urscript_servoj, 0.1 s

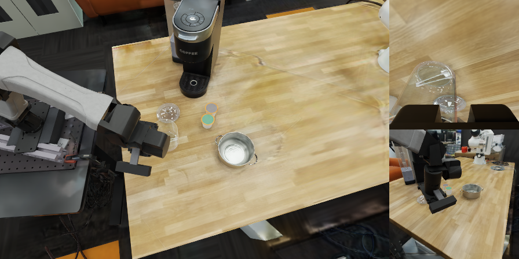R joints -20 129 98 -62 -22 84, 424 -47 92, 9 36 -93, -97 25 0, 7. Camera 542 -358 664, 3 45 -89, 100 -7 -1
servoj([-0.3553, 2.2532, 1.7179, -1.0782, -0.3759, 1.4574])
rq_move(231)

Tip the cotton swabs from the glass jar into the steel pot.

servoj([-0.3228, 2.1186, 1.7195, -1.0588, -0.2877, 1.4442])
rq_move(255)
